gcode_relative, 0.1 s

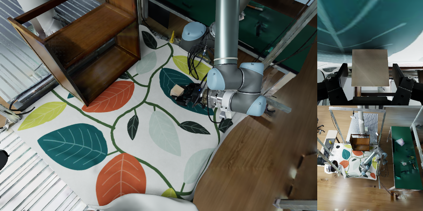R 311 124 30, 0 -83 -56, 100 0 0, 74. Camera 774 312 756, -41 -26 -87, -61 79 5

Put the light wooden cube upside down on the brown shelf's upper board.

G91 G1 X0.0 Y-0.1 Z0.1 A4.5 B0.0 C0.0 S74.8
